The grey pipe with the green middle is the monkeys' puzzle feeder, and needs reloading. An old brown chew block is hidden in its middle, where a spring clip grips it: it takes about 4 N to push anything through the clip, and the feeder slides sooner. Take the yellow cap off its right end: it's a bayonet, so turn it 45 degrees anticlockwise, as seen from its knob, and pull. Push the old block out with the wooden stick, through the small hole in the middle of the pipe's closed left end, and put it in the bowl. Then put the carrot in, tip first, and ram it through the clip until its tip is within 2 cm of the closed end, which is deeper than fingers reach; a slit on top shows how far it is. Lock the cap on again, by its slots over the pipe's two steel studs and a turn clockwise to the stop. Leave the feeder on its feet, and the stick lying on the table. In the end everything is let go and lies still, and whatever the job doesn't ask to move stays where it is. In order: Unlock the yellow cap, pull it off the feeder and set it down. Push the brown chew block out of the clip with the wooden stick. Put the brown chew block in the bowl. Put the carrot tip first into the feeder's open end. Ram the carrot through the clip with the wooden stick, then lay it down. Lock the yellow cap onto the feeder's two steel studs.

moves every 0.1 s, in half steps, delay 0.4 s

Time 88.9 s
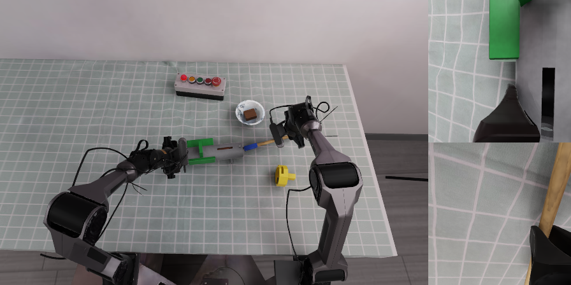C565 R570726358517598511476493597011 L463725336529588538512536408058

R460488480504512501490
R457490482504510501490
R455492484503508502490
R462496488503504502490
R463498487500504503490
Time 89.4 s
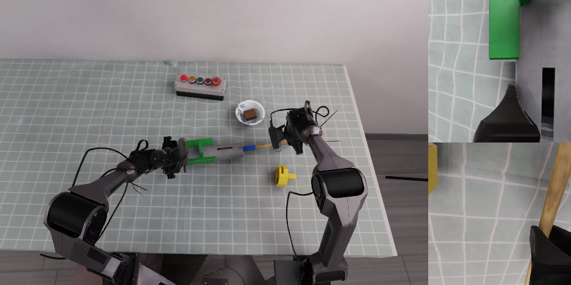C565 R568724352518598511486492599011 L463725336529588538512536408058

R466496486
R470494487
R474494489
R469496488
R470496487502502501490
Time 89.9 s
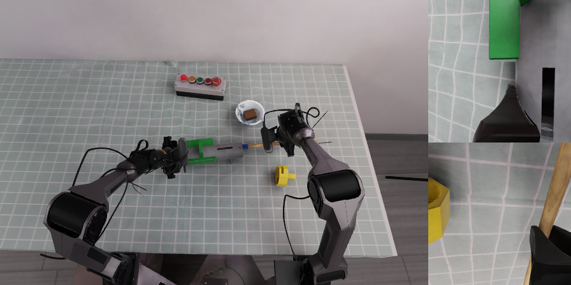C565 R562724350518598511490490599011 L463725336529588538512536408058

R470496487
R472496488
R472496488
R474498489
R478498490
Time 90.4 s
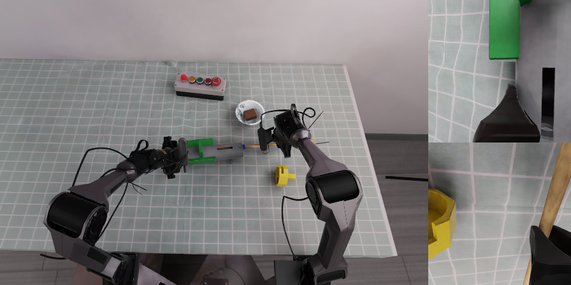C565 R559723349519598511491490599011 L463725336529588538512536408058

R480498491
R480498491
R479498492
R479498492
R480498494
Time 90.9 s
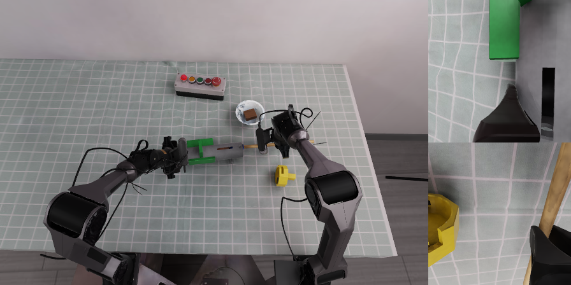C565 R558723349520597512492490599011 L463725336529588538512536408058

R489498495
R495500497
R497500498
hold
hold
R487500498
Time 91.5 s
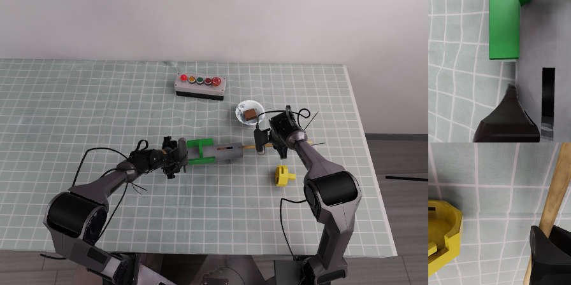C565 R556723348519597512493489599011 L463725336529588538512536408058

R478500497
R463498494500498497490
R452496491
R439496489501498496490
R431498491 L506500502
R431500494 L509500501
R431504494498498499490 L512500501
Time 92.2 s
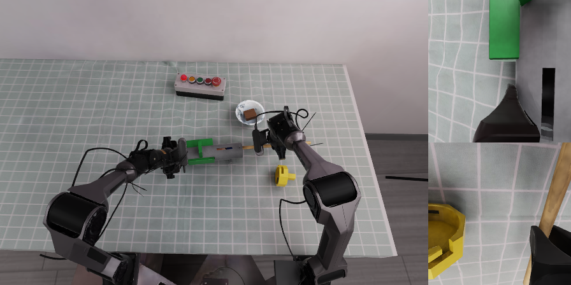C565 R554722347521597512492490599011 L462725336528588538512536408058

R431508494 L513500502
R437510493 L514500500
R450510495 L514500500
R461508497 L514500500
R467508499 L514500500
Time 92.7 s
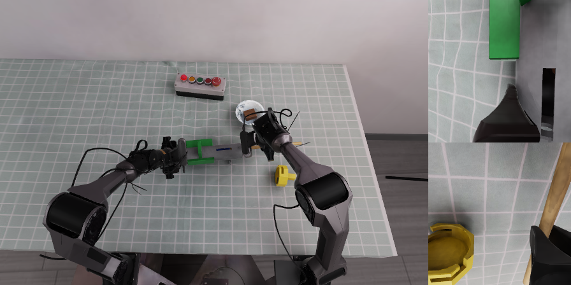C565 R543721345523597512491489599011 L462725336528588538511536408058

R468508500 L514500500
R470508501 L514500500
R474508502 L514500500
R473508501 L514500500
R470508501 L514500500
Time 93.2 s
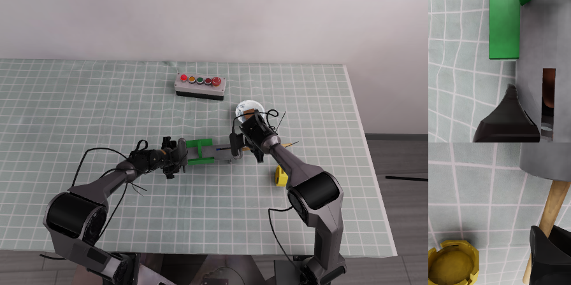C565 R536721344523597512491489599011 L462725336528588538512536408058

R468510500 L514500500
R474510502 L512500501
R479510502 L512500501
R481510503 L513500499
R481510503 L513498502
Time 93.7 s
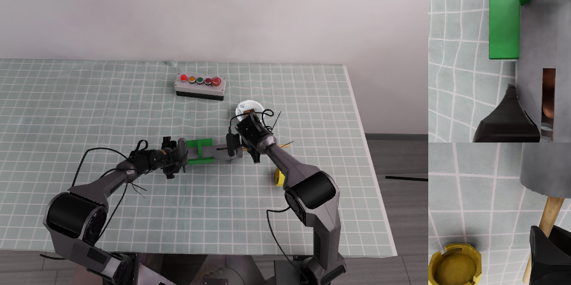C565 R534721343524597512491490599011 L462725336528588538512536408058

R481510503 L513500502
R481510503 L513500499
R481510503 L513498502
R479508502 L513500502
R499510504 L510500500
R520510506 L507500500
R551512511502498501490 L504500501
R581510513501500498490 L501500498
R606506513499500494490
R621502516500502493490
R622496524505506493490
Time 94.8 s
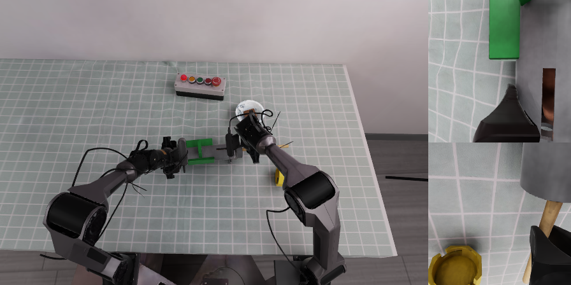C565 R534722344521597513491489599011 L462725336528588538512536408058

R621494526506506495490
R621494526506506495490
R622494524506506495490
R621494526506506495490
R617492528506506495490
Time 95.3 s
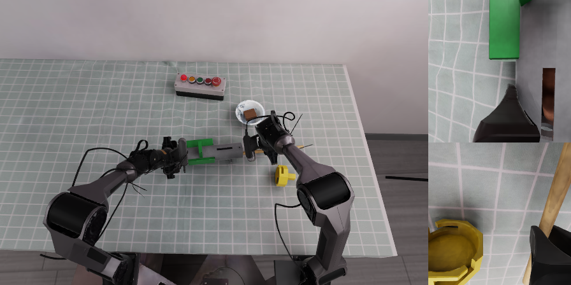C565 R552724343523597509488493599011 L463725336529588538512536408058

R587494553503506495490
R557496579501508496490
R534502592497508498490
R525510583494510498490
R526526557491510499490
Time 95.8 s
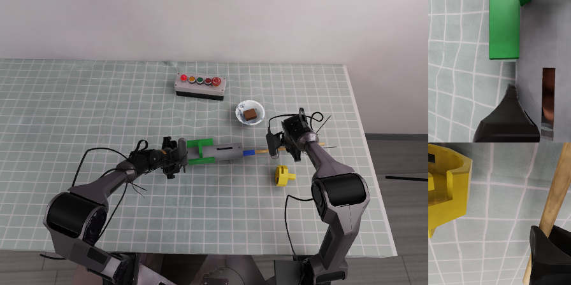C565 R571724347524596510487493599011 L463725336529588538512536407058

R528538534490512498490
R530538516491512496490
R531532507492512497490
R530516506497510498490
R530506506501510498490
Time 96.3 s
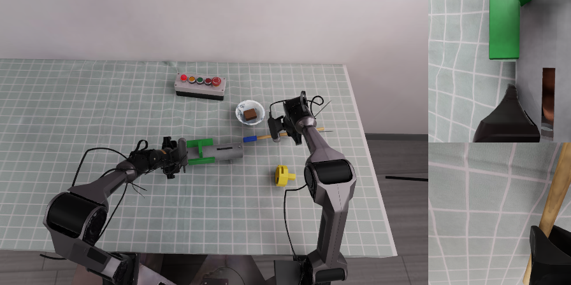C565 R571727362524597507485497599011 L463725336529588538512536407058

R529500508502512497490
R529500508502512497490
R530500506502512497490
R530500506502512497490
R527500504501510498490
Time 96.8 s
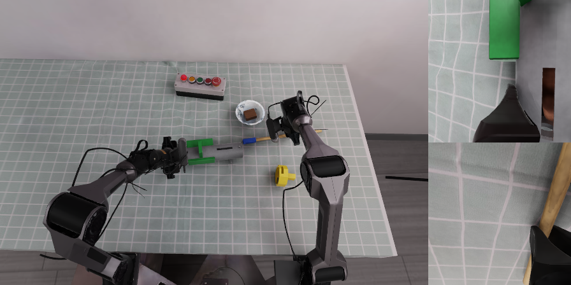C565 R571731362525597503485501599011 L463725336529588538512536407058

R519498504501506498490
R510498502
hold
hold
hold
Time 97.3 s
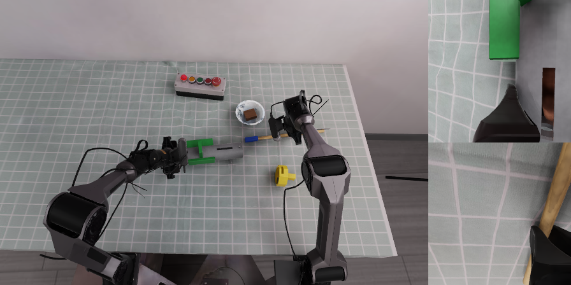C565 R575731363525597502489500599011 L463725336529588538512536407058

hold
R500500500500500500531
R500500500500500500531
R500500500500500500523
R500500500500500500505
hold
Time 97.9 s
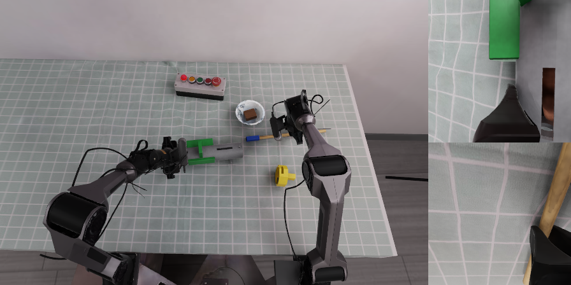C565 R575731363526597502490500599018 L463725336529588538512536407058

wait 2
R492478497504500501500
R485454497510500500500
R478424487513502502500
R469404481517500504500
R474418450508502513500
R480442423498504520500
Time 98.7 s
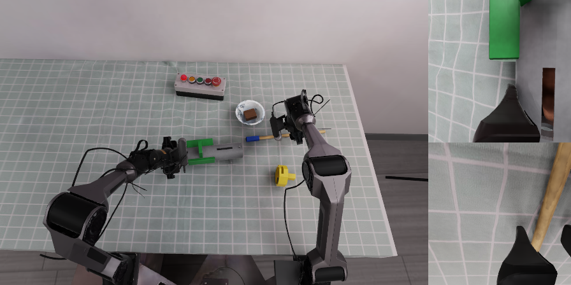C565 R575729363526597503490499600041 L463725336529588538512536407058

R485472395489508529500
R489488380487510537500
R488496374487512540506
R482496375491512540506
R474496380494514540505
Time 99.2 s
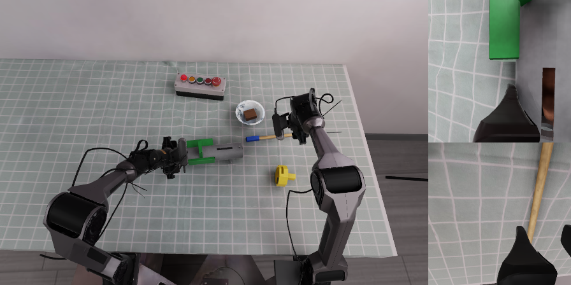C565 R572715353518598507495494600041 L463725336529588538512536407058

R469498383497514539500
R470498406499512533500
R474500428502510526500
R482498463504506515500
R489498485504504508500
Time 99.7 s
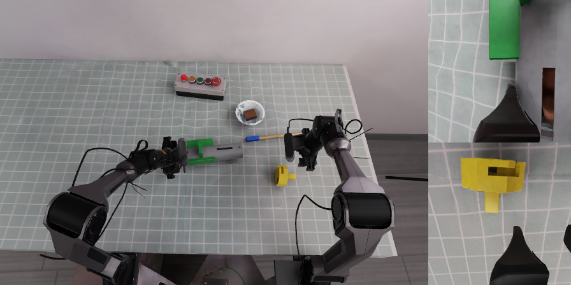C565 R569714325492600496506504600049 L463725336529588538512536407058

R494498498505502503500
R496500499
R496500499
R496500499
R496498499
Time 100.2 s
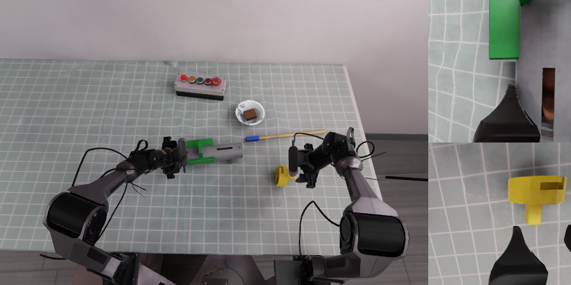C565 R566713317482598496511506599049 L463725336529588538512536407058

hold
hold
hold
hold
hold
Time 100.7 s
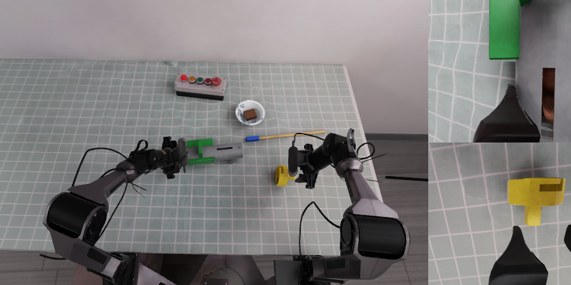C565 R565713317481598498511504599049 L463725336529588538512536407058

R499512502
R496522502
R492538504
R491548503
R489544502
R489540502497498500496
R489536502
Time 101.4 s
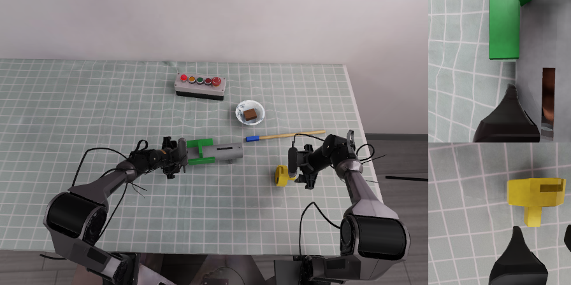C565 R565715317481598500512503599049 L463725336529588538512536407058

R490534500
R491530499
R491528499
R491526499
R491526499
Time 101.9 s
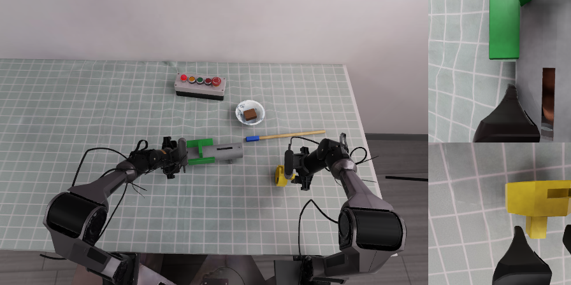C565 R564722318481598500512503599046 L463725336529588538512536407058

R492526497
R492520497
R492516497
R495512497
R495510497
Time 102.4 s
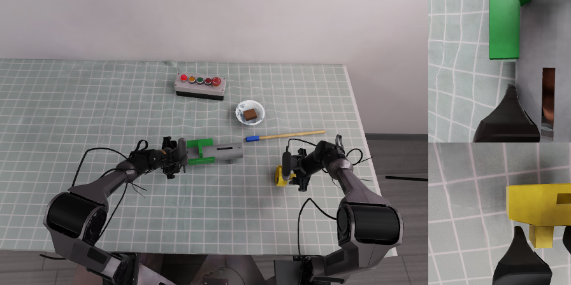C565 R563725318481598500512502599046 L463725336529588538512536407058

R495510497494498501460
R495510497494498501460
R495506497497498500470
R496502499500498500482
R497502500500498500483
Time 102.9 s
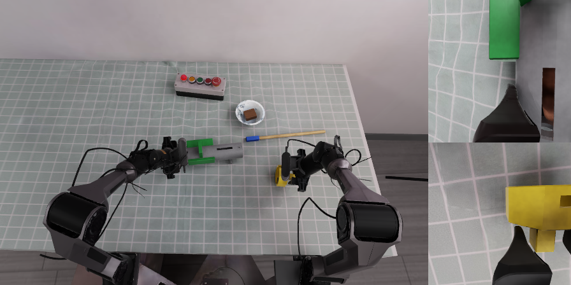C565 R563726318481598500512503599031 L463725336529588538512536407058

R498502499500498500483
hold
hold
hold
hold
R498484499
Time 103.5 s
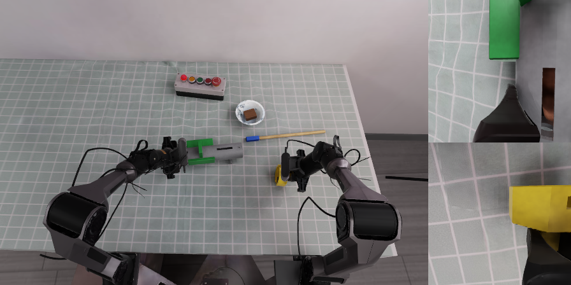C565 R563727318481598499511503599018 L463725336529588538512536407058

R500468500
R506460509507502493490
R517454521519504487490
R524458539534506480490
R529466552544504475490
R524472560550504474490
R520470563552502478490
R506470565556498483490
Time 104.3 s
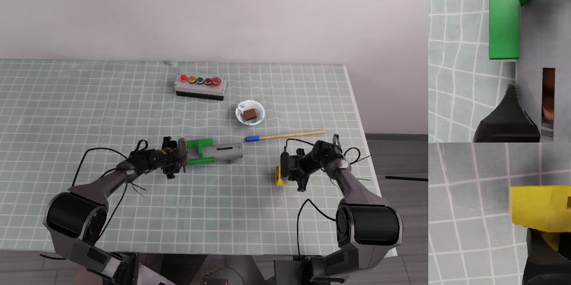C565 R563723319485599503510498599018 L463725336529588538512536407058

R496468568556494486490
R473476571556488493490
R454482573556484500490
R429490563552476509490
R413500552546472515490
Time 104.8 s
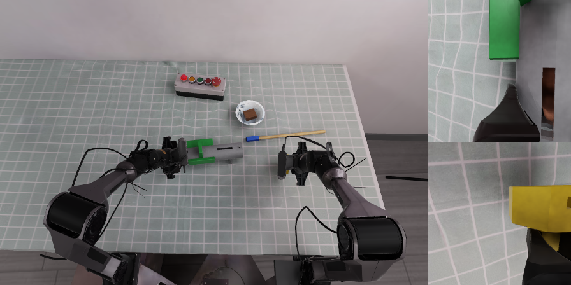C565 R566721331500594534506466594018 L463725336529588538512536407058

R403504535538470519490
R399502522530470523490
R414498515521480519490
R431494515514490512490
R455492515510498507490
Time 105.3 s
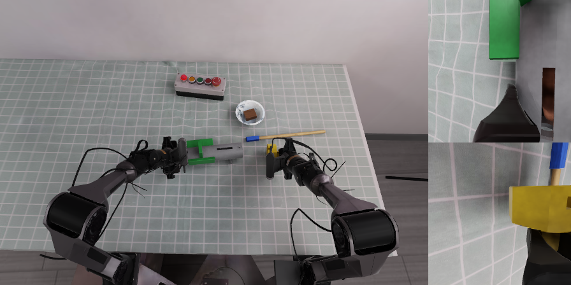C565 R552723342489579560494439579018 L463725336529588538512536407058

R471488517507500505490
R483484517508500503490
R493484514508502503490
R498482513506502502490
R500482514506502502490
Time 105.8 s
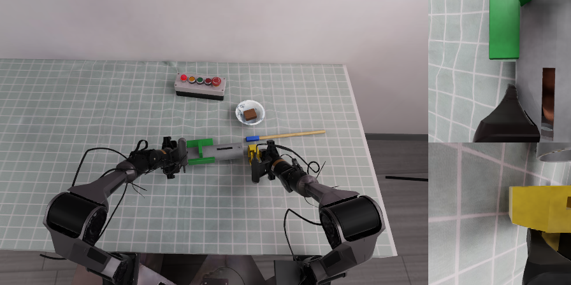C565 R538725342478574563491434575018 L463725336529588538512536407058

R499484512505500503490
R498484513505500503490
R498484510505500503490
R500486510
R503490507
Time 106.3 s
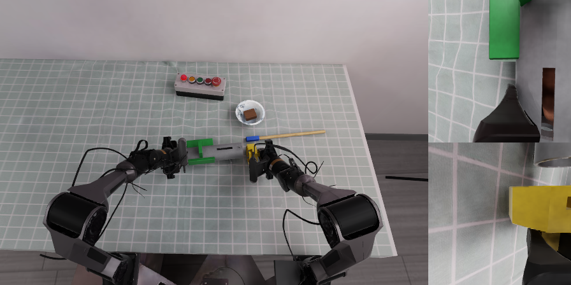C565 R538725343478574564491433574018 L463725336529588538512536407058

R502492504
R502492504
R500494503
R500494503
R502496501
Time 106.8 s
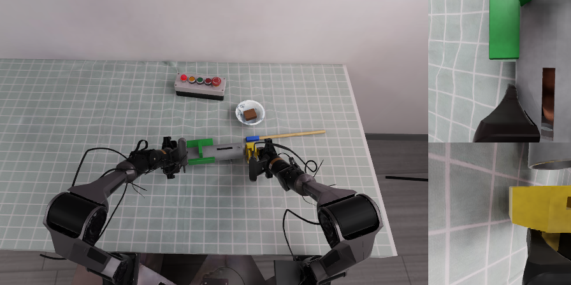C565 R537724344477573564491433573018 L463725336529588538512536407058

R500496500
hold
hold
hold
hold
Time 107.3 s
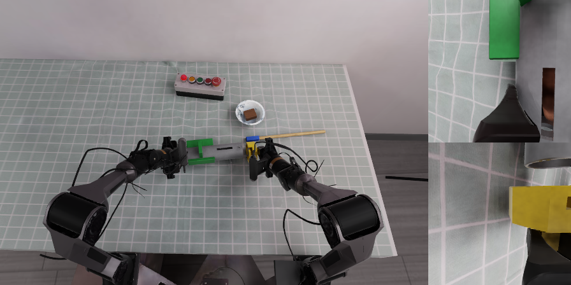C565 R537723344477572565492432573018 L463725336529588538512536407058

R493502503
R488504506
R484504509
R481508506
R481514503
R482518502
R486518500
R491518496
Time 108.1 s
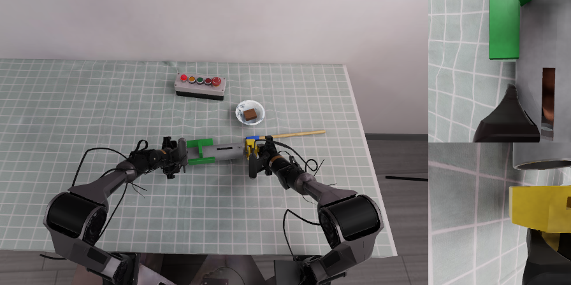C565 R536721346476571567493430571018 L463725336529588538512536407058

R493516495
R495518494495500497490
R496518495494500498490
R497518493495498497490
R497516493
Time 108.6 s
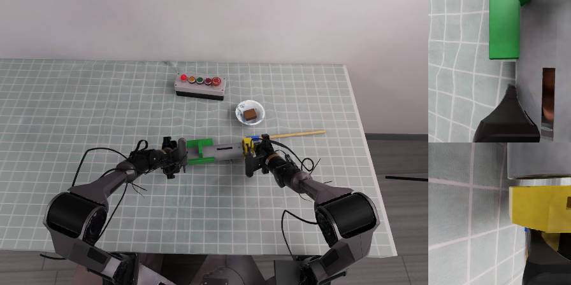C565 R534722348476570567493430571018 L463725336529588538512536407058

R496512495
R498508496
R500504497
hold
hold
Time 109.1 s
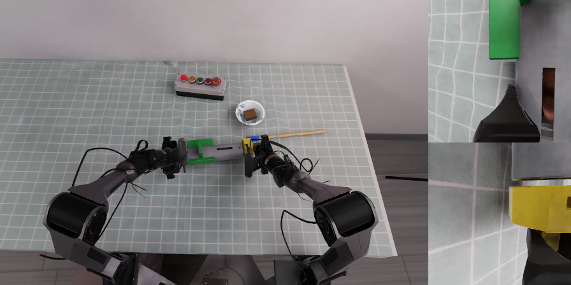C565 R534723347477571566493431572018 L463725336529588538512536407058

hold
R496500499
R491500499
R490500498
R491500499
R486500500
R480500498
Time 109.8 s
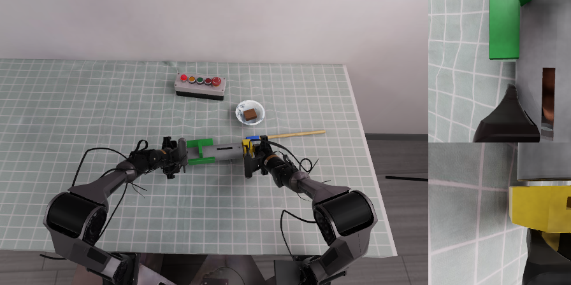C565 R533724347477572565491432572018 L463725336529588538512536407058

R478500497
R487500498
R488500499
R487502498
R485502497
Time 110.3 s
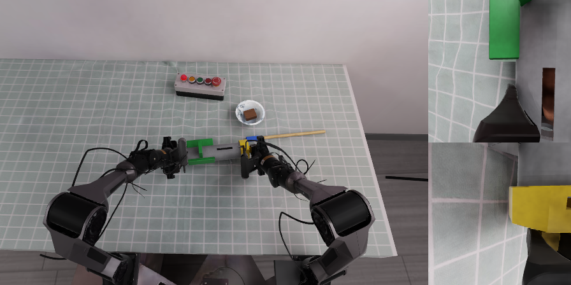C565 R530724346477572566491431572018 L463725336529588538512536407058

R482500497
R490500498
R491500499
R491500499
R491500499
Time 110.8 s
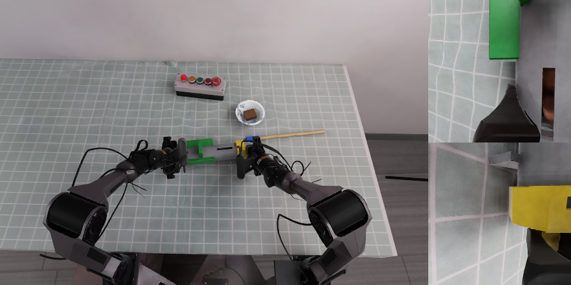C565 R527724346477572566491431572018 L463725336529588538512536407058

R491500499
R491500499
R491500499
R491500499
R492500497
R492500497
R492500497
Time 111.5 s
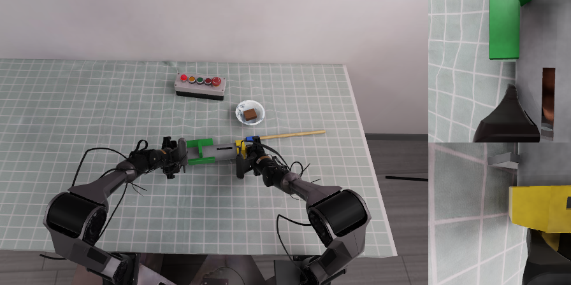C565 R527724346478572566492432572018 L463725336529588538512536408058

R494500498494498501490
R494500498487496501490
R495500497474494502490
R496500495466494503490
R497500493460496501490 L504500501
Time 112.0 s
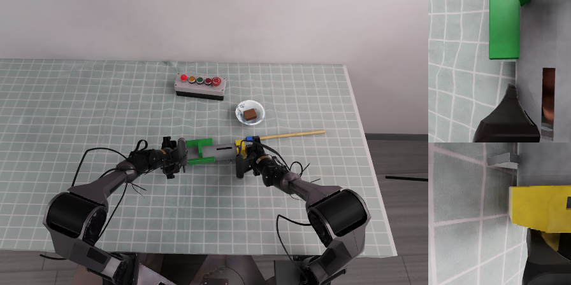C565 R527724346478572566492432573018 L462725336529588538512536408058

R499500494460498499490 L504500501
R502498494458500498490 L504500501
R504498491456502496490 L504500501
R507498490453502497490 L504500501
R508498489453502497490 L504500501
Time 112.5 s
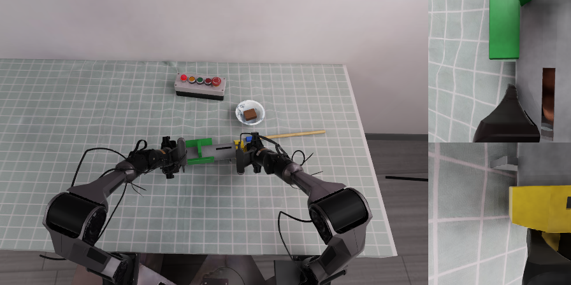C565 R526724346475584548490448585018 L462725336528588538513536408058

R510498490453504497490 L504500501
R512496489452504496490 L504500501
R512496489456504496490
R514494490461504497490
R514494490465504498490
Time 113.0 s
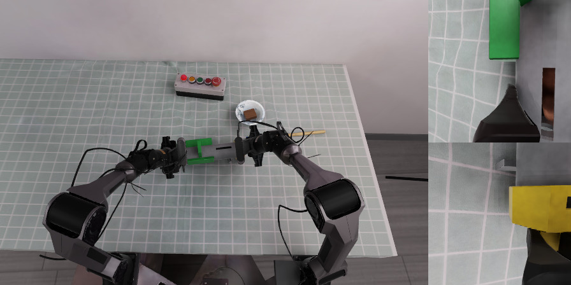C565 R526725345478595521487476596018 L462725336528588538513536408058

R513492492468506497490
R510492492478506500490
R510494492487506501490
R511494495494506501490
R511494495494504501490
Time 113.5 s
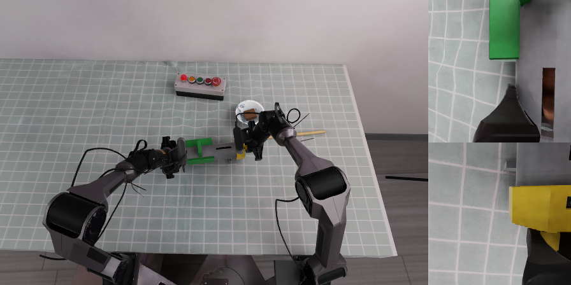C565 R526725344482598496487501599018 L462725336528588538513536408058

R511494495496504502490
R511494495496504502490
R508494496496504502490
R507494497
R503494500
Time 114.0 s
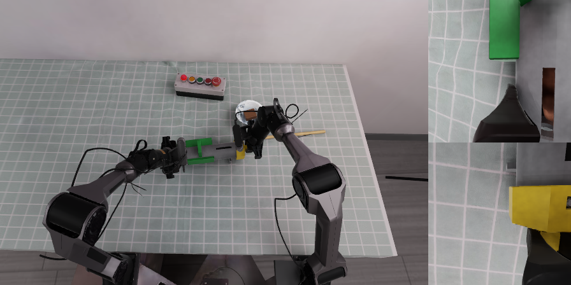C565 R527725344482598493487505599018 L462725336528588538513536408058

R502496501
R500496500 L496500499
R499496502 L494500501
R499496502 L494500501
R500496500 L497500500
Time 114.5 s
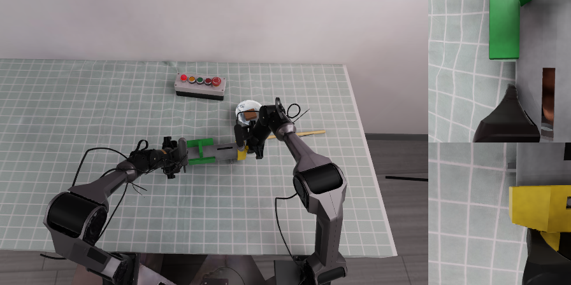C565 R528725343482598491489507599018 L463725336529588538513536408058

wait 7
R500500500500500500531 L497500500500500500527
R503502500501500498531 L500500500500500500527
R504504498501498498523 L500500500501500498519
R507514497498498496505 L497498500
R513496499504498498500 L492472494
R517474500509498501500 L485450487
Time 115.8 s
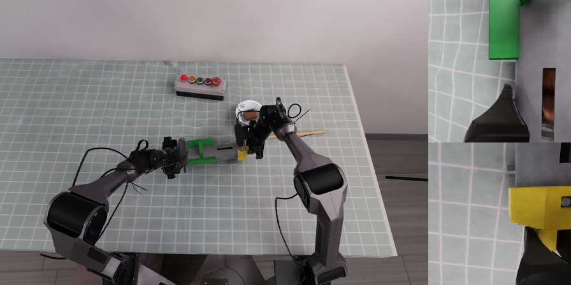C565 R527723343480598492490506599043 L463725335529588537512535407081

R522438503519498504500 L474416475
R529416508527498507500 L465394466
R528428509524500504500 L467402470
R523448509519500504500 L472420473
R517484507509500501500 L484448489
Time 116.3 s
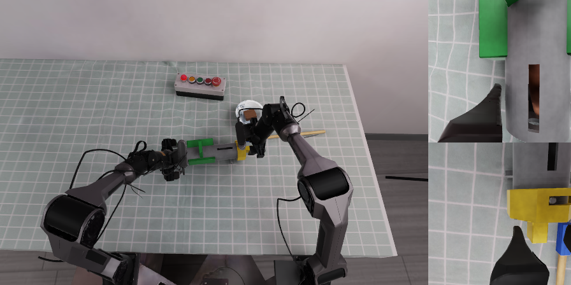C565 R527715343478597497489500599048 L462721332530589535511533406084

R514508505 L493466500
R511520505 L497476508506498499500
R511522505 L499476512507498497500
R511522505 L499476512507498497500
R511522505 L498476513508498499500
